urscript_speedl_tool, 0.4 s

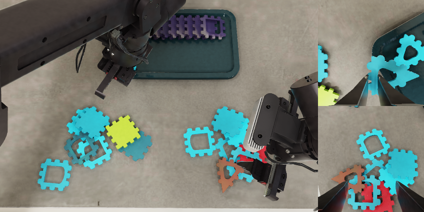R 151 634 182, -49 85 17, 34 1 94, 59. L -65 646 330, -17 98 8, 49 1 87, 11. Camera 701, 0 93 37, 100 0 0

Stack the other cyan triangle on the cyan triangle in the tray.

speedl(in_tool([0.000, 0.000, 0.000, 0.00, 0.00, 0.00]), a=5) # right
rq_move(82) # right
speedl(in_tool([0.003, 0.005, 0.001, 0.00, 0.00, 0.00]), a=5) # left
rq_move(254) # left
